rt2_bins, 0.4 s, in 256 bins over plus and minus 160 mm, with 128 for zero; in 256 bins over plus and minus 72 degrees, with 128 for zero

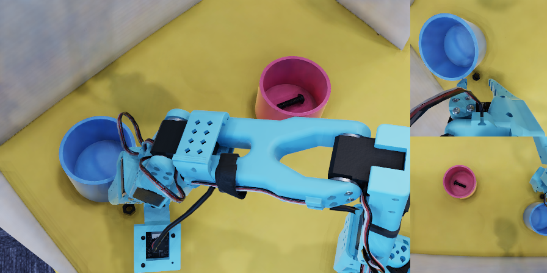R 215 145 32, 20 16 -97, -53 -81 -25, 33. Camera 31 207 526, 34 -30 -89, -65 -76 0

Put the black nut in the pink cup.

0 129 132 116 128 124 138 181
